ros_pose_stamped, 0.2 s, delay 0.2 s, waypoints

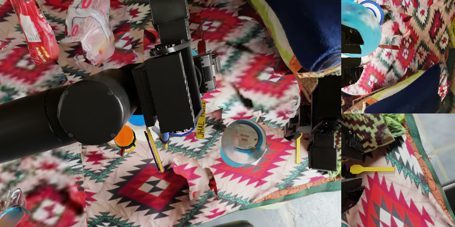R 299 -394 66, -7 -16 -98, 38 91 -18, 31. L 437 -118 337, 52 -35 -78, -18 -94 30, 6. Camera 158 6 865, 34 -8 -94, -23 -97 0
right_pose: {position: {x: 0.2986, y: -0.3941, z: 0.0659}, orientation: {x: -0.194, y: -0.977, z: 0.088, w: 0.018}}
right_gripper: {position: 0.0313}
left_pose: {position: {x: 0.4371, y: -0.1176, z: 0.3370}, orientation: {x: 0.942, y: -0.045, z: 0.285, w: 0.171}}
left_gripper: {position: 0.0062}

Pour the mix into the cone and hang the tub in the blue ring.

right_pose: {position: {x: 0.2981, y: -0.3942, z: 0.0666}, orientation: {x: -0.193, y: -0.977, z: 0.087, w: 0.018}}
right_gripper: {position: 0.0316}
left_pose: {position: {x: 0.4185, y: -0.1142, z: 0.2848}, orientation: {x: 0.941, y: -0.104, z: 0.295, w: 0.133}}
left_gripper: {position: 0.0000}
